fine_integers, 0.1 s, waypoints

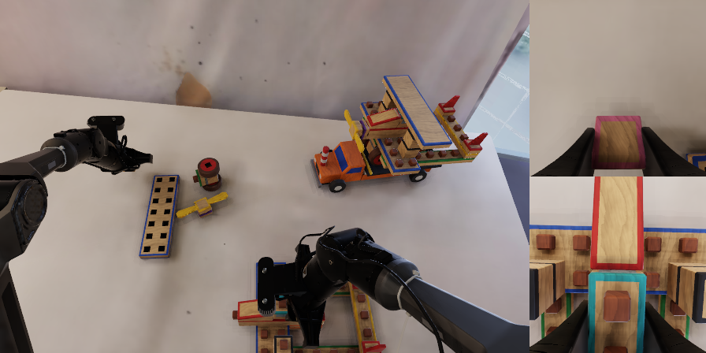R 206 -57 95, -4 25 -97, 99 15 -1, 31. L 515 381 52, 50 8 -86, 14 -99 -1, 31. Camera 2 -36 733, 60 8 -79, 13 -99 0
20627,-5678,9469,-19126,-22225,-2417,3095,51537,38096,5157,-29855,-2087,-8030,3053

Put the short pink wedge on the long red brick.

20627,-5709,9412,-19261,-22108,-2540,0,51545,38344,5683,-29768,-2112,-8054,0
